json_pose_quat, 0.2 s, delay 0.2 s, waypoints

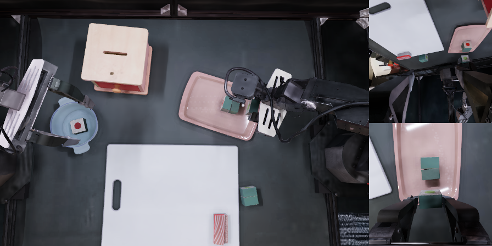R 131 -211 71, 6 18 -98, 94 -34 -1, 36. L 73 174 235, -18 -58 -80, 95 -30 1, 59. Camera 2 -2 728, 14 -4 -99, -1 -100 4
{"right": {"position": [0.131, -0.211, 0.071], "rotation": [0.057, -0.815, -0.572, -0.074], "gripper": 0.036}, "left": {"position": [0.073, 0.174, 0.235], "rotation": [0.191, 0.766, 0.559, -0.255], "gripper": 0.059}}

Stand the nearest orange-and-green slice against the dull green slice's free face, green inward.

{"right": {"position": [0.136, -0.203, 0.075], "rotation": [0.061, -0.812, -0.575, -0.082], "gripper": 0.000}, "left": {"position": [0.072, 0.174, 0.235], "rotation": [0.193, 0.767, 0.557, -0.254], "gripper": 0.060}}
